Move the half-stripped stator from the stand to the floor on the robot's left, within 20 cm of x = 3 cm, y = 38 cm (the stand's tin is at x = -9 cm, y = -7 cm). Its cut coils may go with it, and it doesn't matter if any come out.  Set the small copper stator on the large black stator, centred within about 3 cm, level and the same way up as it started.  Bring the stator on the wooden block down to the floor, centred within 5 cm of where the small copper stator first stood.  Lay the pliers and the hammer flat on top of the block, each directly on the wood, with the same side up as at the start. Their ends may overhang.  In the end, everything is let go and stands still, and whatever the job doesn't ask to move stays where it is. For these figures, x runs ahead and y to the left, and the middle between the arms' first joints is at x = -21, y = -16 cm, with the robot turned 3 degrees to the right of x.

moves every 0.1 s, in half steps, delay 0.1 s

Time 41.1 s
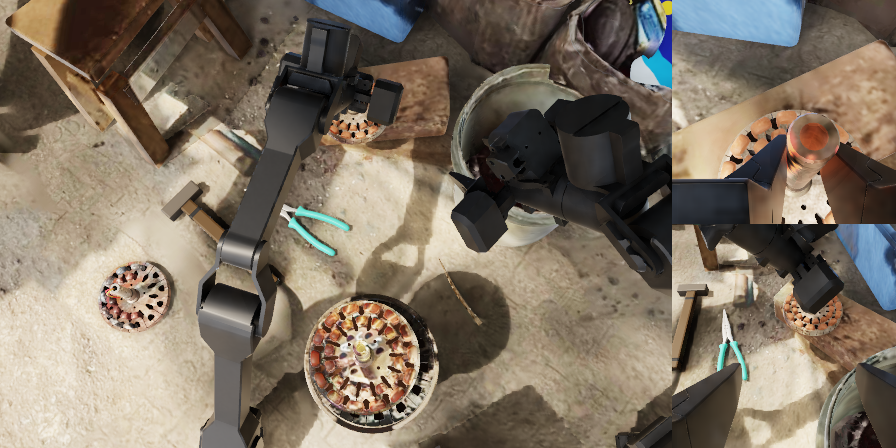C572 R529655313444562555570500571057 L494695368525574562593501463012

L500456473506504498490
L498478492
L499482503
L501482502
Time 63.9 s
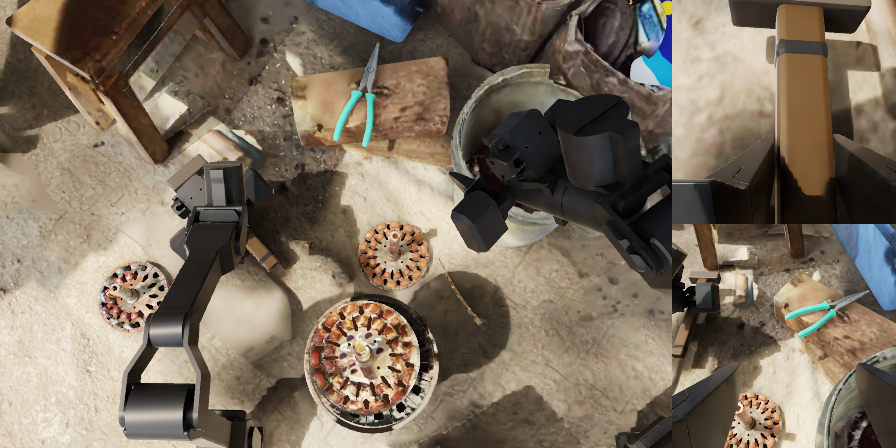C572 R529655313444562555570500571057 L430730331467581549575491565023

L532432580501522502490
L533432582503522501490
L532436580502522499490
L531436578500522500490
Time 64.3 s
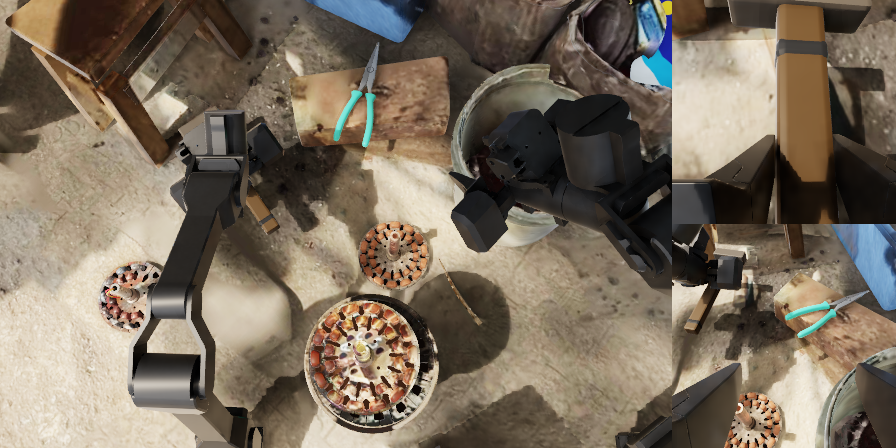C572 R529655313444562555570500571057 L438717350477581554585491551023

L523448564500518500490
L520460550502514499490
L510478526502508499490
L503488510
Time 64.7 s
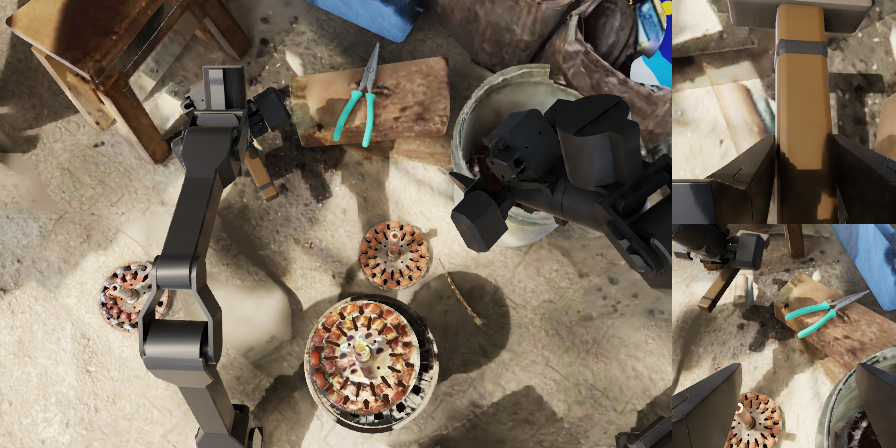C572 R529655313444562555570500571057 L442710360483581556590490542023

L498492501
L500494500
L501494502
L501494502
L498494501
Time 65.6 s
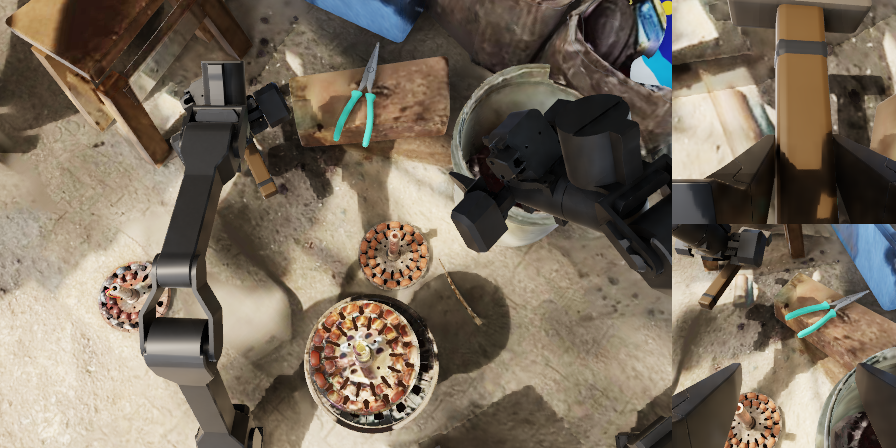C572 R529655313444562555570500571057 L442709360483581556590490542023

L549514535498528501490
L595526560497552499490
L631536574497570499490
L637540567500574500490
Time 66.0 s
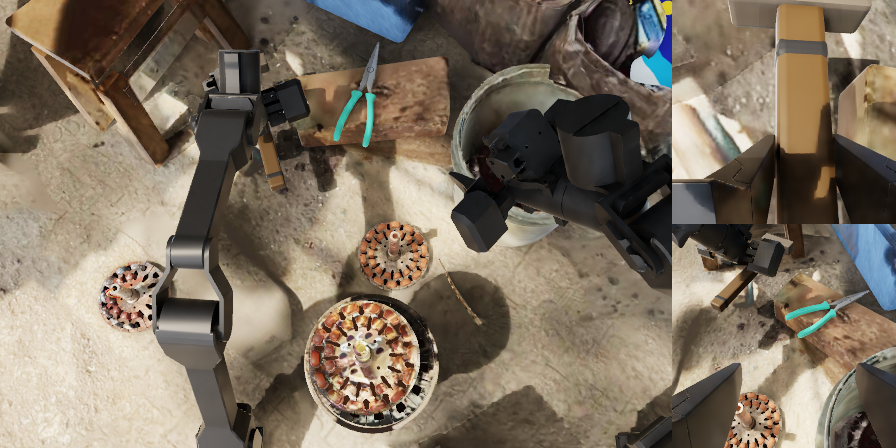C572 R529655313444562555570500571057 L454713369496582557597490520023

L621536549502564499490
L581524529504542499490
L533510512502518499490
L506502504
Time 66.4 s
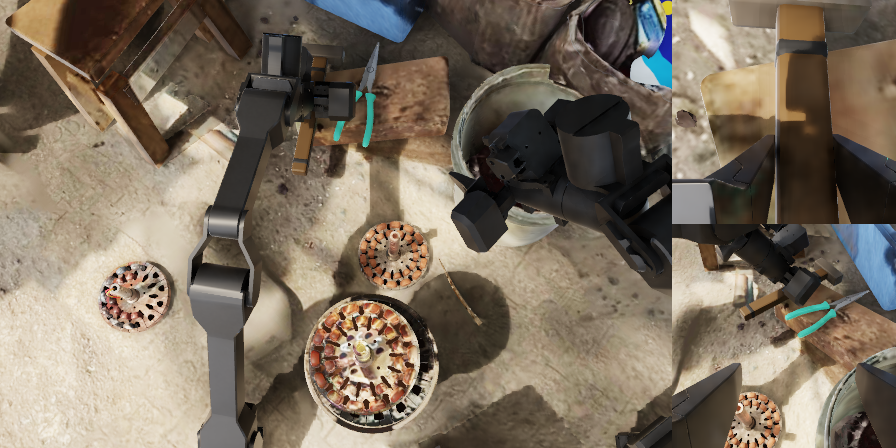C572 R529655313444562555570500571057 L475721377519582554598489482023

L499496503
hold
hold
hold
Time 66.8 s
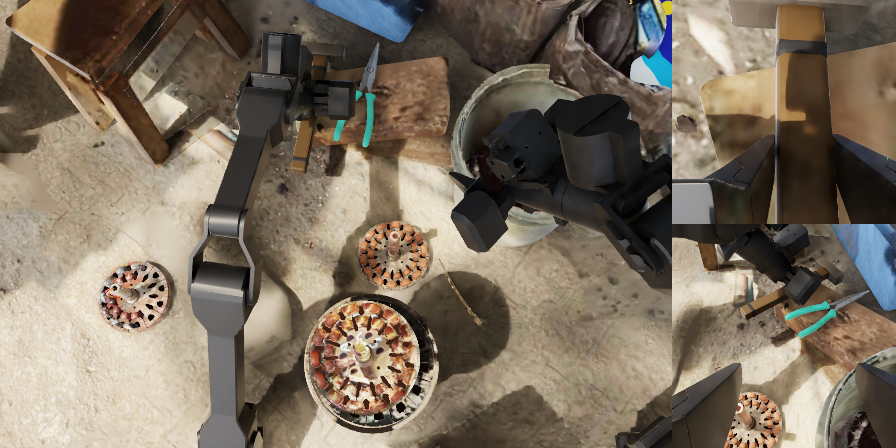C572 R529655313444562555570500571057 L475720378519582554598489482023

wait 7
L500508500
L501516502
L500518500
L500512500
L500504500502500499523
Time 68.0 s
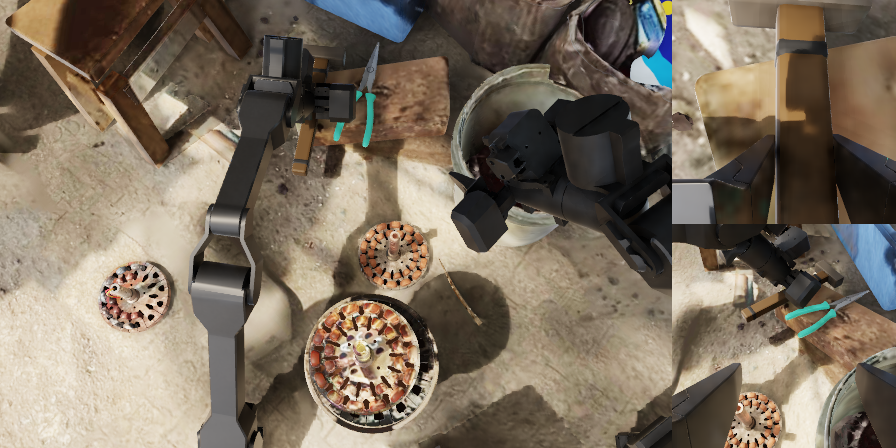C572 R529655313444562555570500571057 L475723378519582555598489482023

L500506500500500500523
L500502500500500500522
L499504498
L501510496
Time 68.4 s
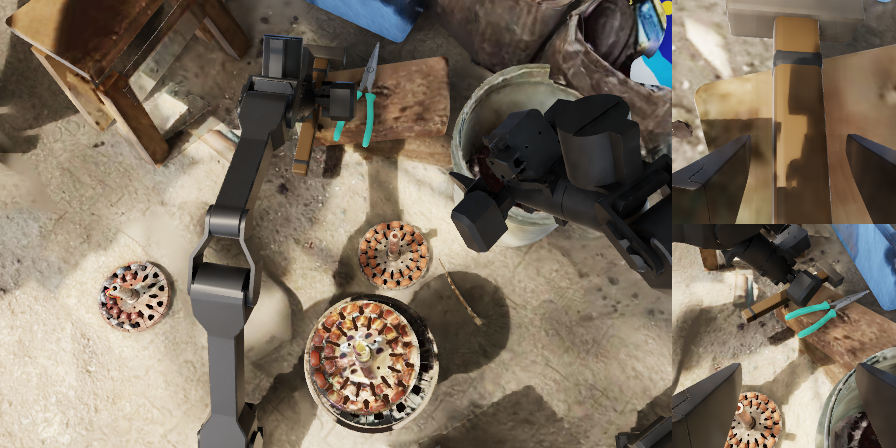C572 R529655313444562555570500571057 L475721378519580556598489482046

L501510496
L499506498
L497504499
L499486496
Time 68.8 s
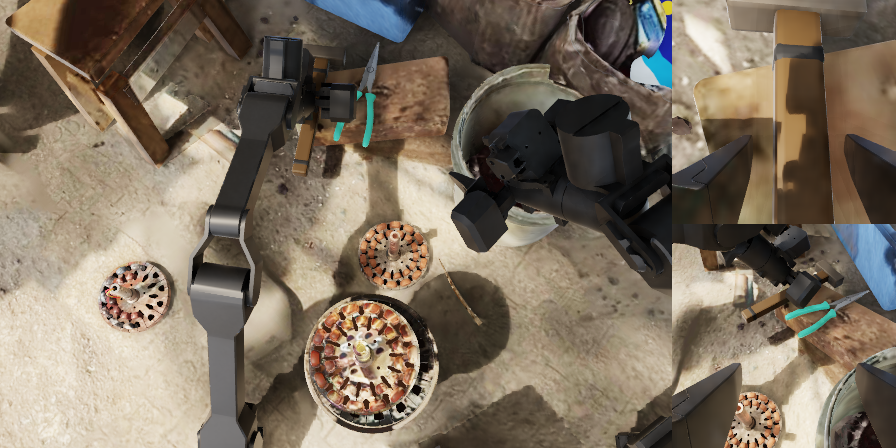C572 R529655313444562555570500571057 L475722378519581556598489482046

L498466492
L494444487
L492432482
L492442482
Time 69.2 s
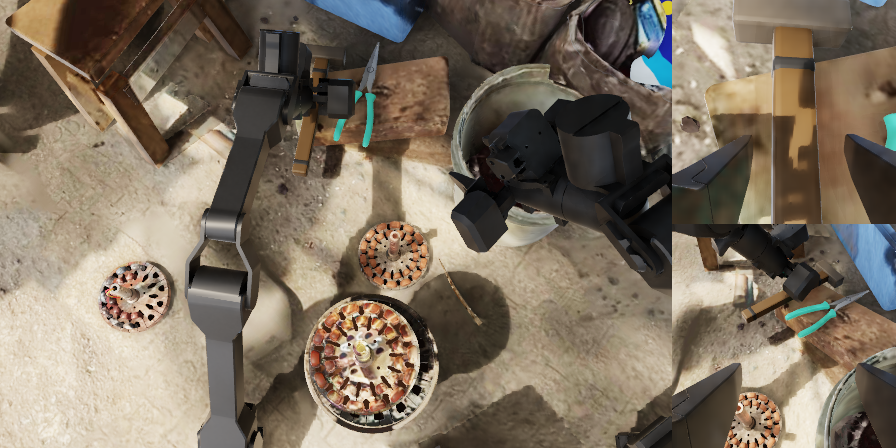C572 R529655313444562555570500571057 L474715376519581555598489482046

L495456483
L499478490
L497492497
hold
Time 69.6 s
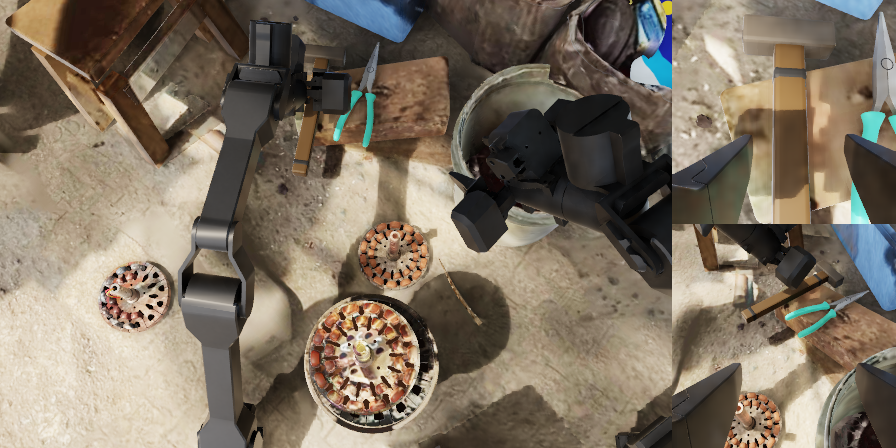C572 R529655313444562555570500571057 L473707374519581556598489482046

hold
hold
hold
hold
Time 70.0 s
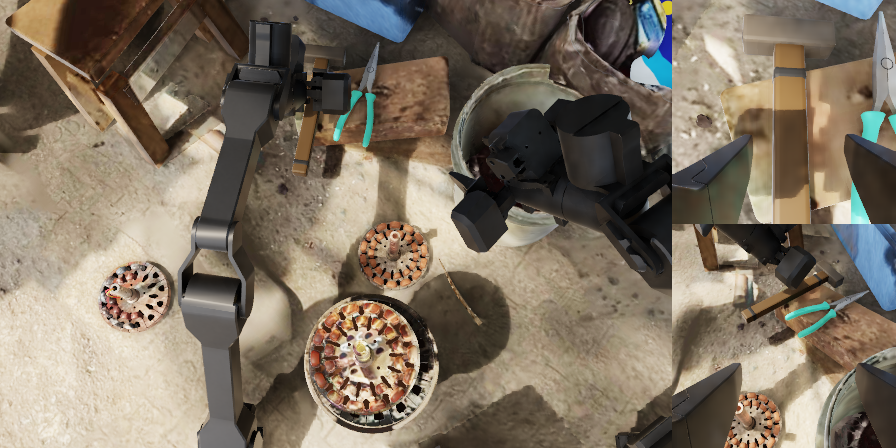C572 R529655313444562555570500571057 L473707374519581556598489482046

hold
hold
hold
hold
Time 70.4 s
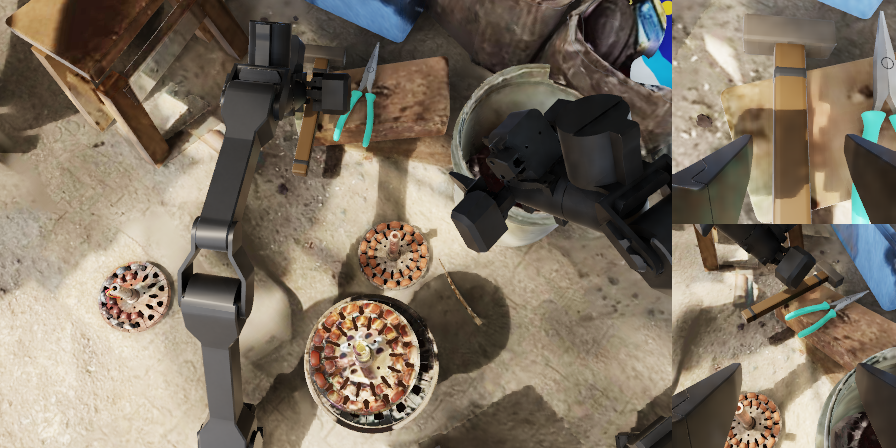C572 R529655313444562555570500571057 L473707374519581556598489482046

hold
hold
hold
hold
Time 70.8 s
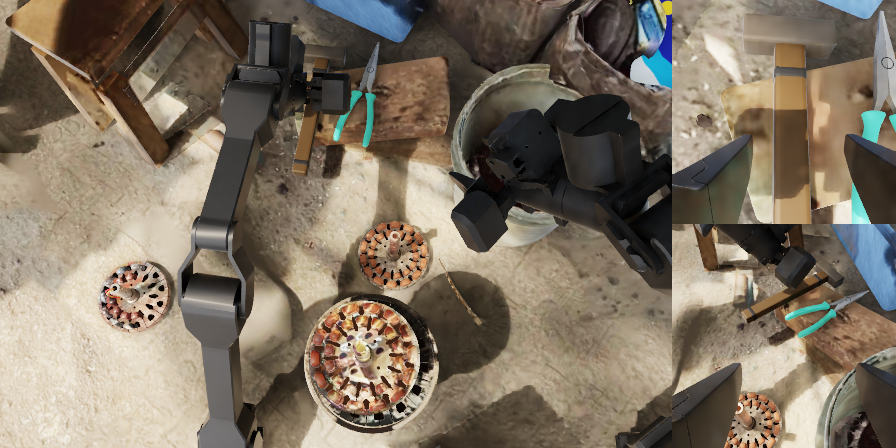C572 R529655313444562555570500571057 L473707374519581556598489482046

done
